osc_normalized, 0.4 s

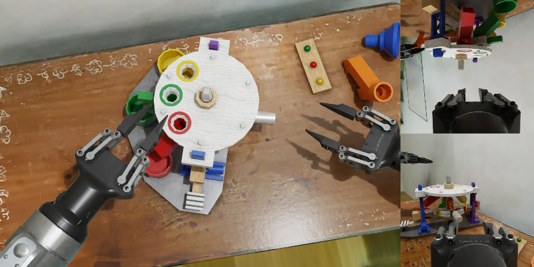R 508 -183 103, 48 85 -21, 88 -48 1, 50. L 482 70 230, 79 -59 -13, 60 80 0, 27. Camera 308 -7 864, 23 2 -97, 0 -100 -2

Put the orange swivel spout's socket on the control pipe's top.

[-0.033, -0.310, -0.076, 0.004, -0.002, -0.307, 0.01, -0.106, 0.179, 0.092, 0.004, 0.014, -0.289, 0.45]
